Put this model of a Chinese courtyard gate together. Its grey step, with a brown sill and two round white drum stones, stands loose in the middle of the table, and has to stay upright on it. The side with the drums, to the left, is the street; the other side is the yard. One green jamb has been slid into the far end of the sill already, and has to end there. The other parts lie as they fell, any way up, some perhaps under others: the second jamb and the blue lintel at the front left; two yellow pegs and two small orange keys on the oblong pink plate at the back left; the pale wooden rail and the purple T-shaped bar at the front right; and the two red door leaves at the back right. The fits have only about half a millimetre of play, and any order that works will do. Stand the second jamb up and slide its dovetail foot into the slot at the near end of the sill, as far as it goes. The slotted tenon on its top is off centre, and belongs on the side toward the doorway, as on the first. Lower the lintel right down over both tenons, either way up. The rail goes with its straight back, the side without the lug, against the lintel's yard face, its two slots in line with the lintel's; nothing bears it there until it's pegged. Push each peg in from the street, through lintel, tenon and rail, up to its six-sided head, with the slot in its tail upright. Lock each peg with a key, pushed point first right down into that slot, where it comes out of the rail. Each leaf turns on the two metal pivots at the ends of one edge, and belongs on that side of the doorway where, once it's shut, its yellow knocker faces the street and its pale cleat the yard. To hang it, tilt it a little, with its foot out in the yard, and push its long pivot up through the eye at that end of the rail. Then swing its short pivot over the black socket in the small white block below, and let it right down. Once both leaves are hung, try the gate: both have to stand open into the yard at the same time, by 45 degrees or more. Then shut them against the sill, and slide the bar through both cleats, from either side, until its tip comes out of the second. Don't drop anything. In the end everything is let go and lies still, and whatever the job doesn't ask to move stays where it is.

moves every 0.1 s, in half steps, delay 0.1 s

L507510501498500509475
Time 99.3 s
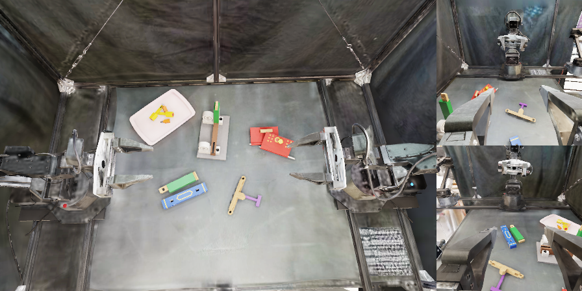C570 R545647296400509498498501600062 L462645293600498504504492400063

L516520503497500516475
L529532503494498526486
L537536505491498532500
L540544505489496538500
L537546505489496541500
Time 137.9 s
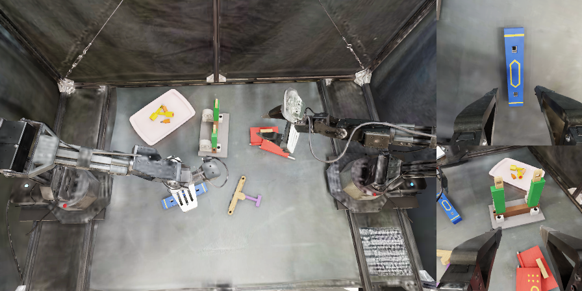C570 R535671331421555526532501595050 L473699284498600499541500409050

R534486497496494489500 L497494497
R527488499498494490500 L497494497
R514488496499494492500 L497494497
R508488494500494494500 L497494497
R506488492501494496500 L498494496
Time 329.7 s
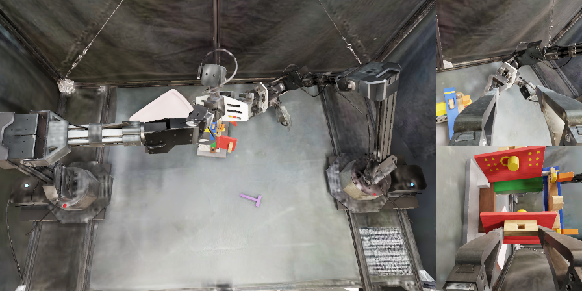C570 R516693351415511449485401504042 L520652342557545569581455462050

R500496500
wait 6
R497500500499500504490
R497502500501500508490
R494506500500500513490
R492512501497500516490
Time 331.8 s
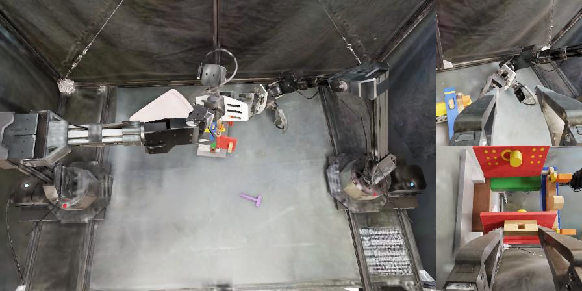C570 R514694352414501450498400502042 L520652342557545569581455462050

R502516501
R502512501
R500512500
R500512500
R502512501
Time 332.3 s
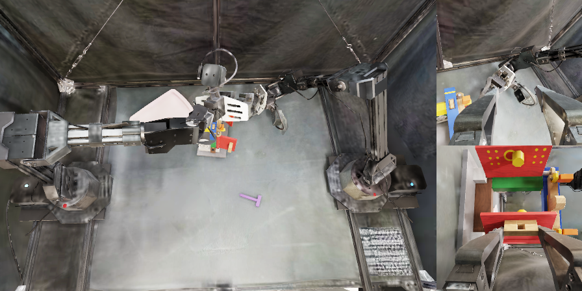C570 R514694352414500449498400502042 L520652342557545569581455462050

R501508498
R500506500
R500506500
R500506500
hold
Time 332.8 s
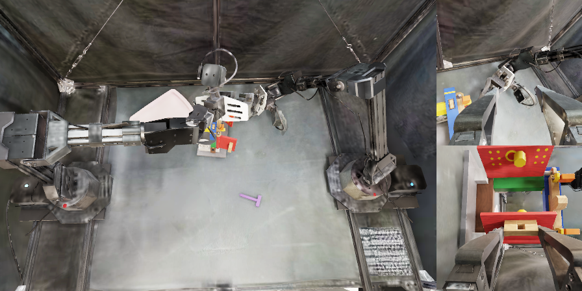C570 R514695352414500449499400503042 L520652342557545569581455462050

hold
hold
hold
R500498500500500500517
R500500500500500500517
R500500500500500500514
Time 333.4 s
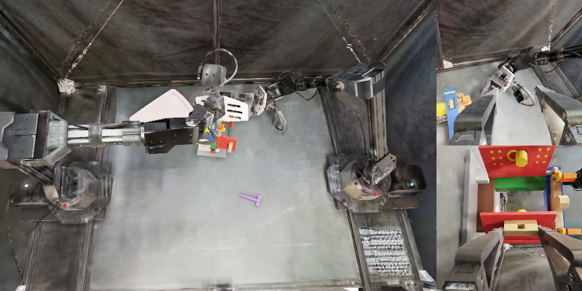C570 R514696352414500450498400503056 L520652342557545569581455462050

hold
hold
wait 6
R510500506 L495484509505504497500
R521498515 L489470519509508492500
R540488526 L474448528518514489500
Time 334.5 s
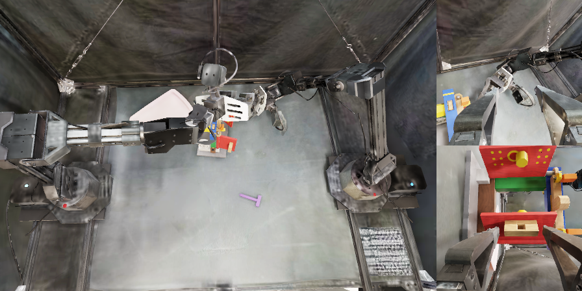C570 R515696351414500449498400503057 L520649342560542568579455458050

R554474535 L463438537523516485500
R544474529 L470456529518512491500
R544442516 L465462520518516494500
R550414503499502502500 L457462511522522495500
R552402497 L451466505521526497500
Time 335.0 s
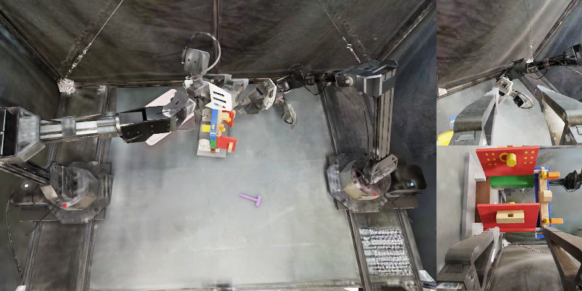C570 R524687356414500449498400503057 L514637346573526564567455441050

R551410496 L451482503519522503500
R543418489 L456494497515520504500
R532442490 L469502497509514505500
R533446483504500498460 L458512491511518509500
R538444474508500496460 L442522482514524514500
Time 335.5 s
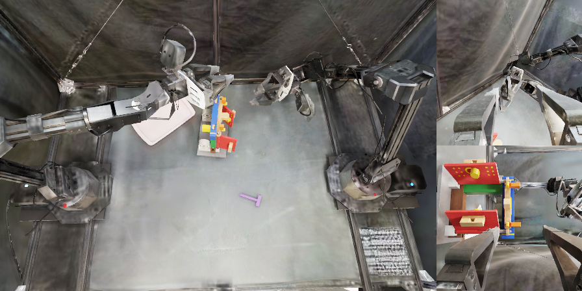C570 R531671354414500449499400502044 L504632344582519554557464426050

R529454478507500498460 L451524487510518513500
R518484476512498495476 L449534486507516516500
R506508468519496493491 L444550479506518521500
R503514471521496494500 L446550480503516518500
R497522466524492494500 L443556483502514523500
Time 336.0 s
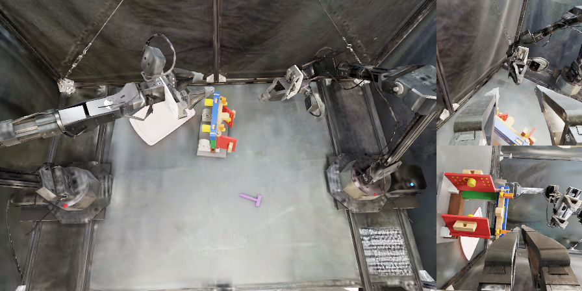C570 R534667348415509448496401490000 L492636339588523542546477414050

R496528468526492494500 L442564482501512527500
R495532469528492495500 L437570481503512531500
R496532471528492495500 L436574483507512532500
R499532470528490495500 L435578484504508529500
R501532472528490495500 L438578487499506528500
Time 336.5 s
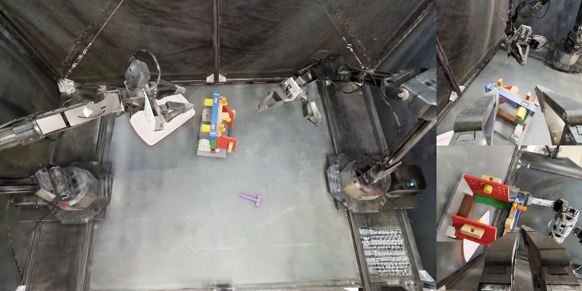C570 R533673342419523446493405469000 L479645334587536533540488409050

R501532472528490495500 L438578487497504529500
R502532473529490496500 L437578488497504529500
R502530476529490496500 L438578489495502527500
R504530477529488496500 L437578491495500527500
R505532478529486496500 L435578490494500529500
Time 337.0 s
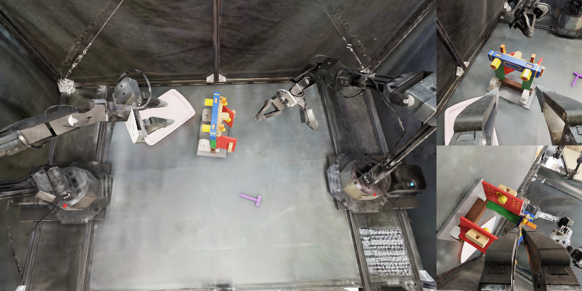C570 R532679337424537447494415448000 L465657330580552530537497407050

R505530478527488496500 L440572491494498526500
R507532480531486497500 L447566494493496523500
R508534478538482498500 L450564494492496522500
R509536477541480498500 L469548497493496515500
R511536478541480498500 L483534501492496509500
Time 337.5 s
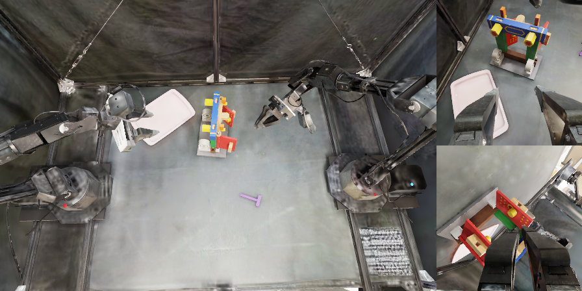C570 R533686333431552450501431427000 L454666327572563530537502407050

R513534482541478498500 L495524503493496505500
R513534485541478498500 L497522503492496504500
R512532489540476500500 L499522504492496504500
R512530489540476500500 L499520504493496502500
R513530490541476501500 L500518503495498503500
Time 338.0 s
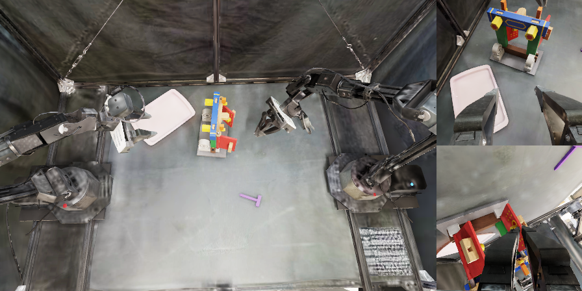C570 R535692330439567458517459410000 L453668327571565529538500407050

R512528492541476501500 L500510503
R512526495540474502500 L500506503
R513524498538474501500
R511522499538472501500
R511520499540472502500
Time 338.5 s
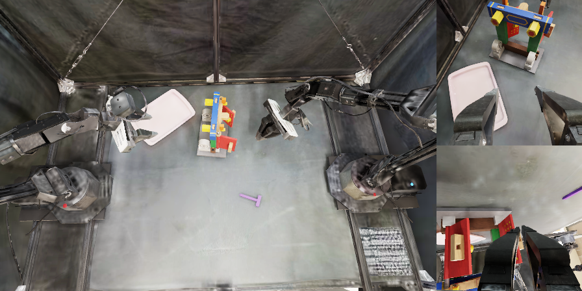C570 R536696329444576467533484407000 L453669328570566529538500408050

R510516501540472502500
R510514503540472502500
R509514502540470502500
R507514504540470502500
R506510505540470502500
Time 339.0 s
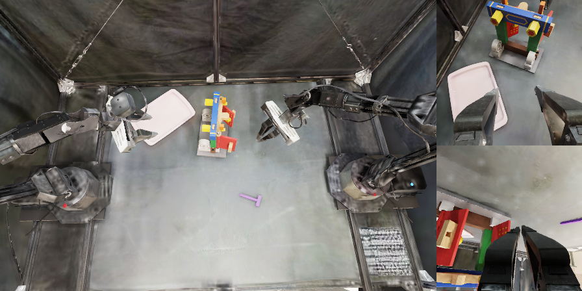C570 R537698330447582479551511415000 L453669328570566528538500407050

R505510507540470502500
R504506508540470502500
R504506508539470504500
R502502507540468505500
R499500507541468504500
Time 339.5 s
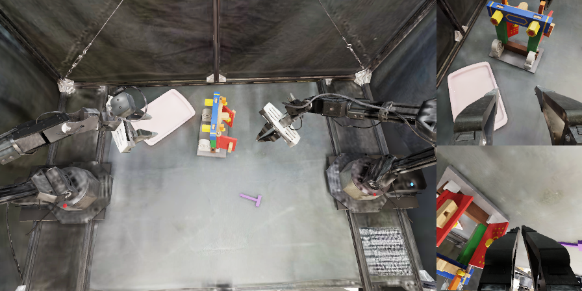C570 R537698331447585491567534434000 L453669328570566528538500407050

R498498506541468504500
R496498507540468502500
R496496507539468504500
R496492507540468505500
R495490506540468505500
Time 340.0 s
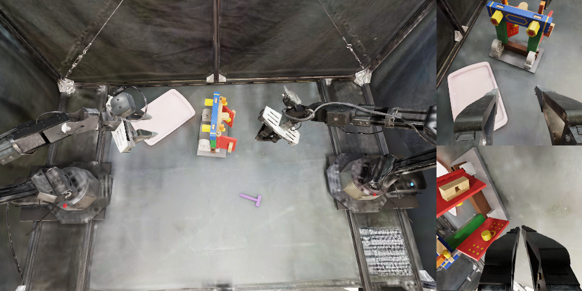C570 R535696331445583502577552462000 L453669328570566528538500407050

R492488506540468505500
R490488505540468505500
R489486504540468505500
R489484501540468505500
R487482500542468507500
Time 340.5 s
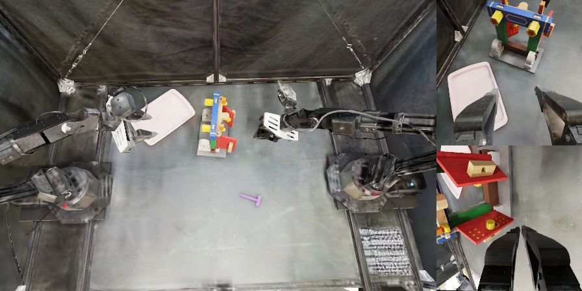C570 R532692331439579511579562495000 L453669328570566528538500407050

R487480500542470507500
R487478497542470507500
R487476494542468507500
R485474493543468508500
R485474493542470507500
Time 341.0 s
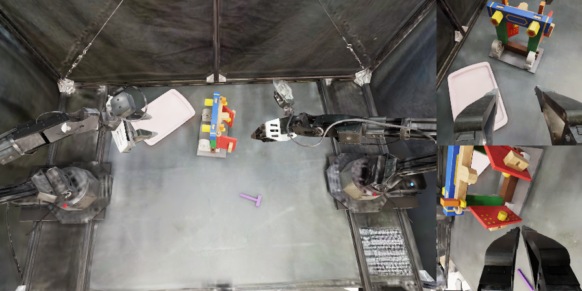C570 R529687329432571518572563529000 L453669328570566528538500407050

R485474490542468507500
R485472487543468508500
R485472487542470509500
R483470483542470509500
R483468480542470509500
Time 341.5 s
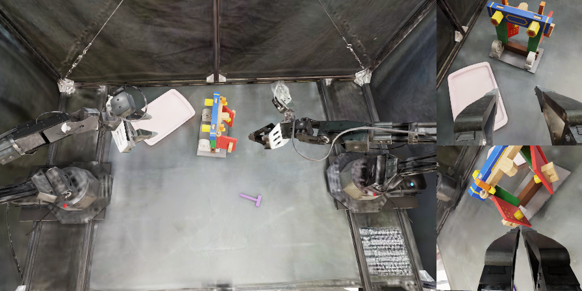C570 R526680326423560521559554560000 L453669328570566528538500407050

R484466479542470512500
R485466474542470512500
R486464473542470512500
R486466470542470512500
R489464467541472514500
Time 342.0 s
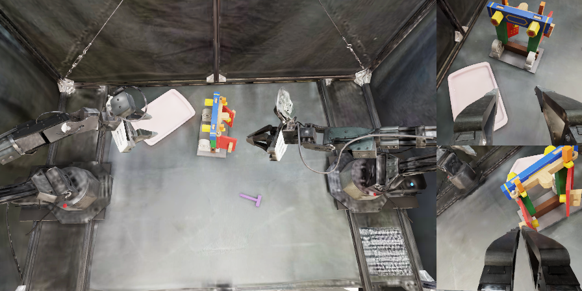C570 R523672320414547519539538584000 L453669328570566528538500407050

R489464464541472514500
R490462463540474515500
R491464461540474515500
R489474464538476514500
R482484466535476514500
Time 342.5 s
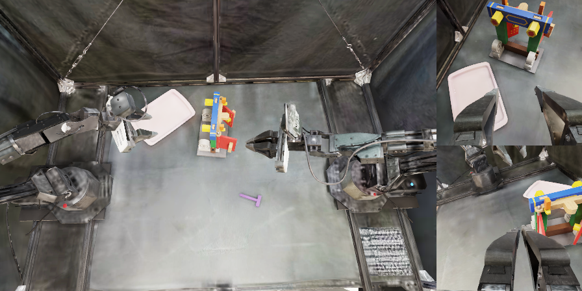C570 R521663312406533512518516597000 L453669328570566528538500407050

R467518483526484509500
R456552497517490504500
R463554503512494502500
R467558508507496501500
R467564514
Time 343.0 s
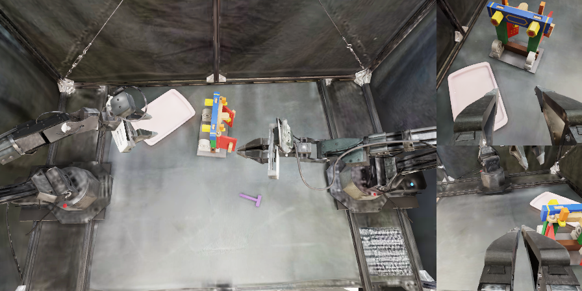C570 R514671309404528508510506599000 L453669328570566528538500407050

R466568518
R470552517
R477542515505500504500
R484534515505500504500
R488530514
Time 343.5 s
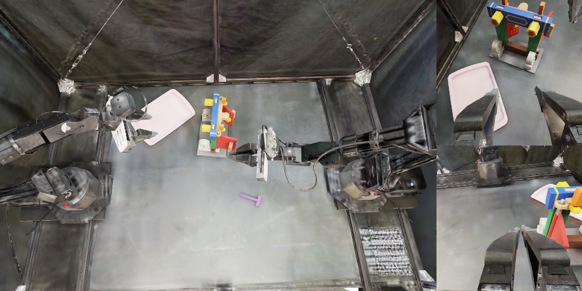C570 R510683311404528507510506599000 L453669328570566528538500407050

R491526513
R491520511
R491518511
R492516512
R492514512
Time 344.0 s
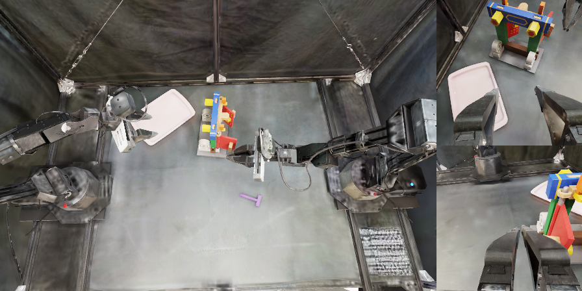C570 R509688312404528508510506599000 L453669328570566528538500407050

R494514510
R494510510
R495506509
R496502507
R496498507
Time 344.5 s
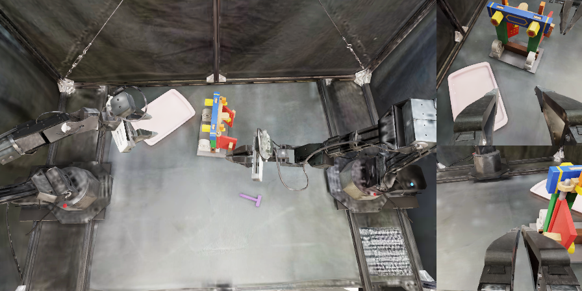C570 R508690313404528508510506599000 L453669328570566528538500407050

R496500507
R498500506
R498498506
hold
hold
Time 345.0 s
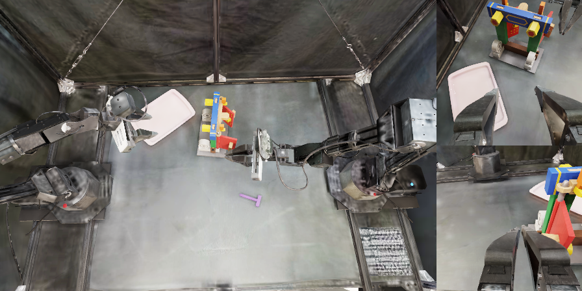C570 R508690313404527508510504599000 L453669328570566528538500407050

hold
hold
R509512511
R516522521
R525520532
R534516534
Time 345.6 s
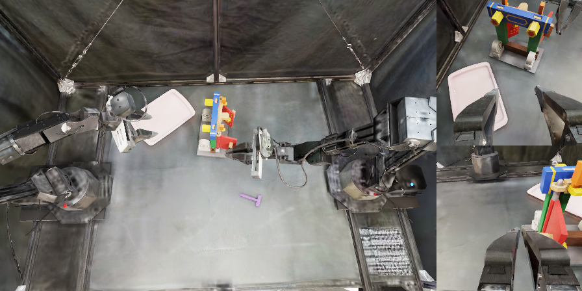C570 R509691317404526508509503600000 L453669328570566528538500407050

R536512535
R533508536
R524506539
R520502538
R510500540
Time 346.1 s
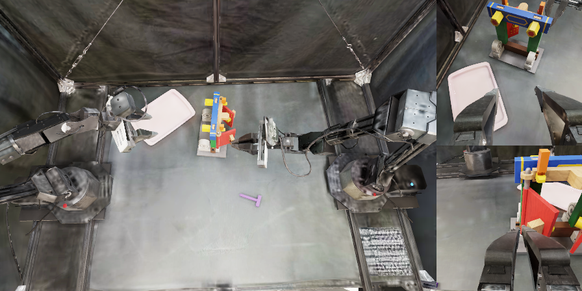C570 R514693326404527508509503600000 L453669328570566528538500407050

R505502541
R493500542
R486502541
R480500533
R478502529
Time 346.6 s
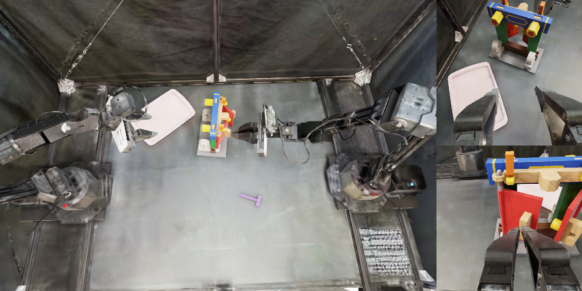C570 R513693335404527508509503600000 L453669328570566528538500407050

R479502519
R480504514
R484502507
R489502504
R496502502
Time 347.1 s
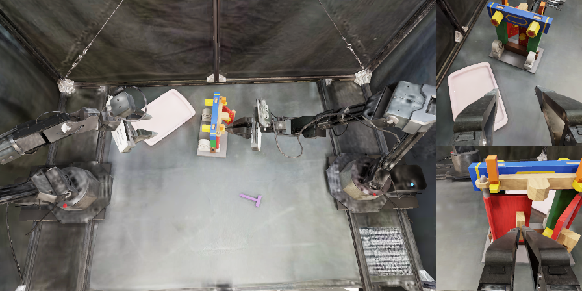C570 R509693338404527508509503600000 L453669328570566528538500407050

R502500501
R507500501
R511498499
R527494505
R545488509
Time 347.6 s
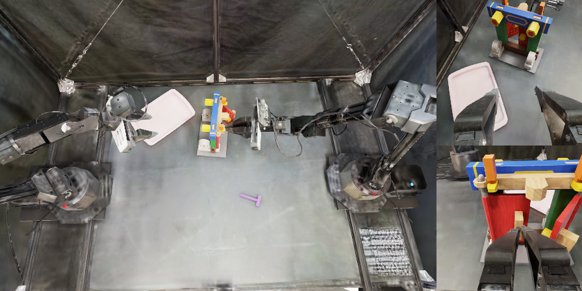C570 R510693339404527507509503600000 L453669328570566528538500407050

R557472522497502503500
R565464532
R562460532
R559470542
R554478548500498497500
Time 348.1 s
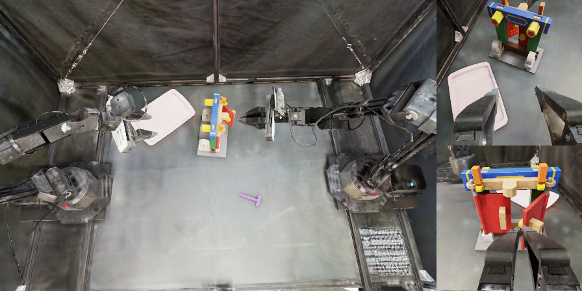C570 R522686346404526508510504599000 L453669328570566528538500407050

R518504552
R480520554
R467526532
R465530517
R462532505
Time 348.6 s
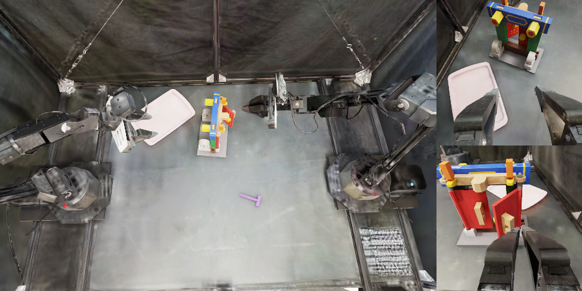C570 R522690357404527508510504599000 L453669328570566528538500407050

R466522482
R473510461
R474502454
R479506453
R486504464
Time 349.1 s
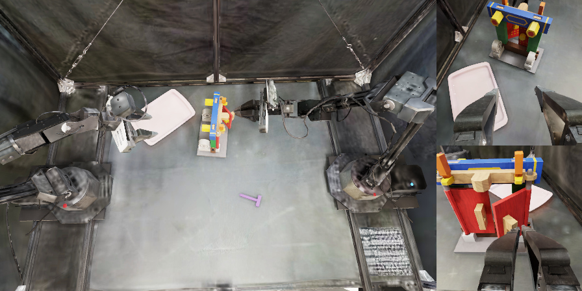C570 R515693351404526508509503600000 L453669328570566528538500407050

R488502471
R487502476
R485500477
R490500481
R490500484
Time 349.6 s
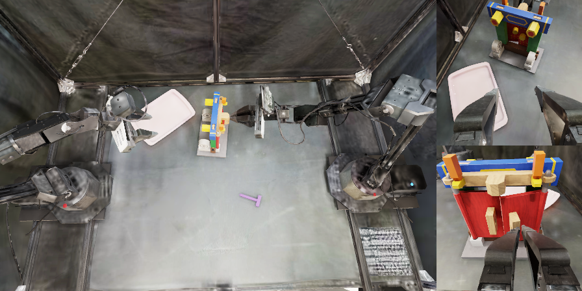C570 R512693348404527508509504599000 L453669328570566528538500407050

R488500487
R485500487
R485498487
R485498490
R489500491
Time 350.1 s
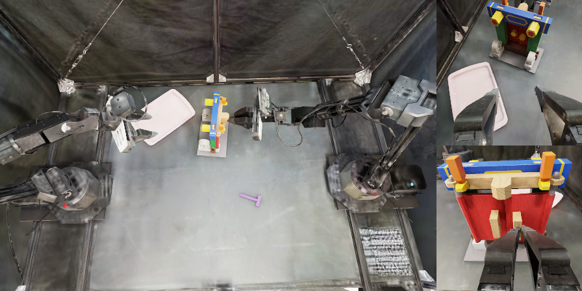C570 R510693347404527508510504599000 L453669328570566528538500407050

R494500492
R495498493
R495500493
R496500492
R496500492
R497498495
R498498496
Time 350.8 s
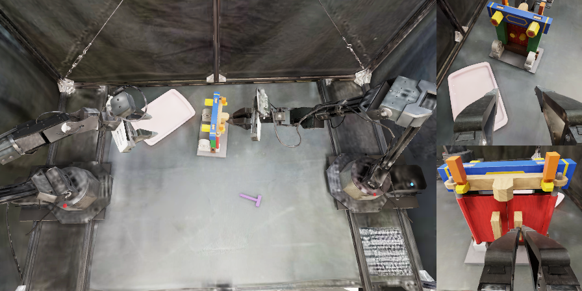C570 R509693347404527508510504599000 L453669328570566528538500407050

hold
hold
R498500496
R498500496
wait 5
R503500500
R504500501
R509498502
R513498500
R529492493498502496500
R542488488497502495500
R553480474495504488500
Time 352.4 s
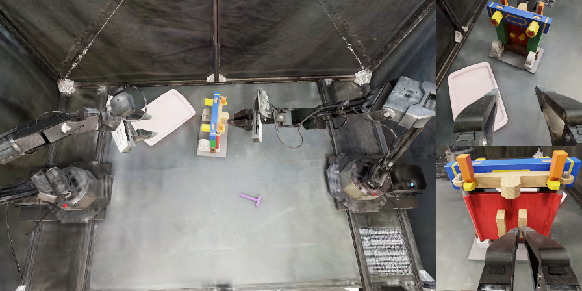C570 R512692344404529507508504600000 L453669328570566528538500407050

R562478464493504481500
R553482469494504482500
R541494467494508476500
R534506463492514469500
R515520455491518464540
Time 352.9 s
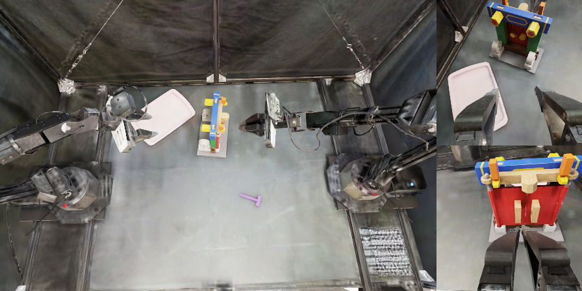C570 R520688335410544508513507599000 L453669328570566528538500407050

R497532451490520463540
R494538442488520461540
R492532438487518463531
R495518462489514475518
R503512463491514477507
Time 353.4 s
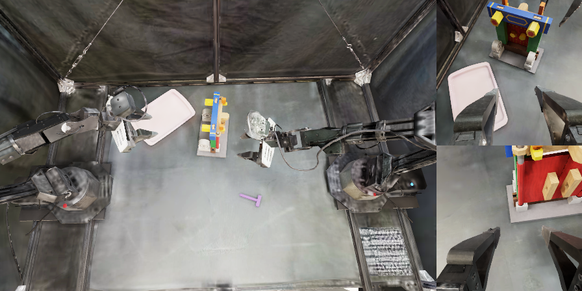C570 R519696320427567512524508597060 L453669328570566528538500407050

R511514457491514474500
R509514452491510477500
R514510446491508477500
R521510444492508475500
R522510443494508474500
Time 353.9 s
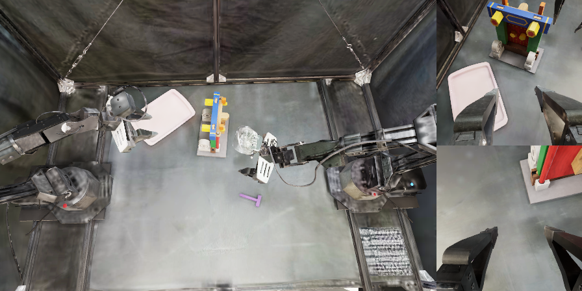C570 R523700306444582512532508594061 L453669328570566528538500407050

R528506440494506474500
R532504441494506474500
R536504439494506474500
R536502442495506475500
R534498450495504478500
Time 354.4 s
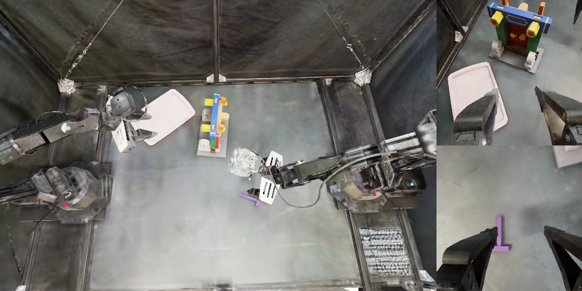C570 R531701292461592509534506594061 L453669328570566528538500407050

R530498462497504482500
R525498471497504485500
R517498480498504490500
R512496486498504493500
R511496491498504493500
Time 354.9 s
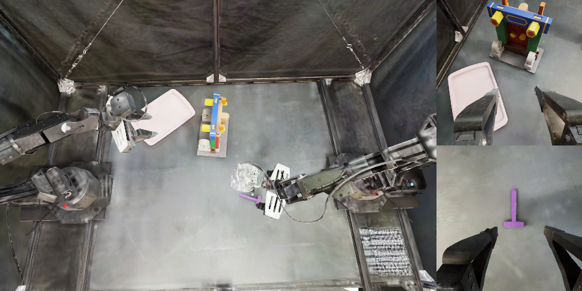C570 R537701284471596507535503594061 L453669328570566528538500407050

R508496494500504494500
R507496495500504494500
R507496495500504494500
R507496495500504494500
R507498495
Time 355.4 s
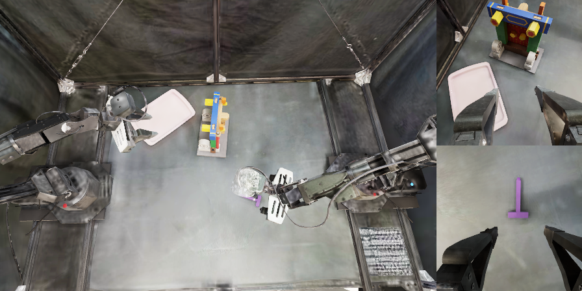C570 R539701281476597507535502594061 L453669328570566528538500407050

hold
R497498503
R496498507
R495498509
R495498509
R495498509
R496498507
R496498507
